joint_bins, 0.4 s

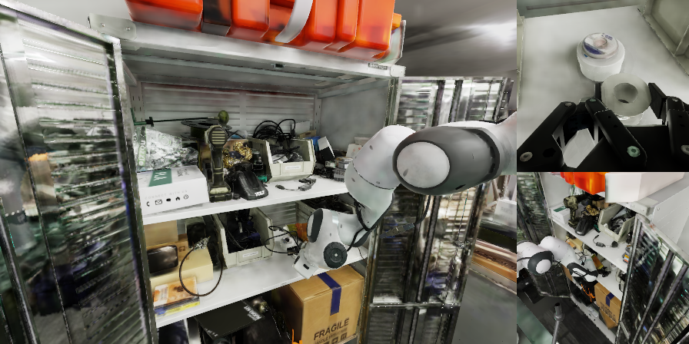R joints 2 57 -6 -86 -148 155 -18, 794 -73 33, 82 -29 -50, -33 -94 0, 53. Camera 162 450 545, 86 -46 -21, -47 -88 0

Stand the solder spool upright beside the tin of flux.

128 128 128 127 130 127 127 218
